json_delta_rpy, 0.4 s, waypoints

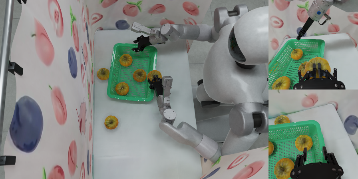R 402 -280 163, 66 -17 -73, -24 -97 1, 44. L 304 -70 192, 13 -93 -34, -99 -9 -12, 6. Camera 438 336 1294, -1 -30 -95, -100 5 0

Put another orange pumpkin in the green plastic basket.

{"right": {"position": {"x": -0.1, "y": 0.0, "z": 0.1}, "grip": 0.63}, "left": {"position": {"x": 43.2, "y": -75.2, "z": -15.2}, "rotation": {"roll": 1.1, "pitch": -3.6, "yaw": -11.9}, "grip": 0.00}}
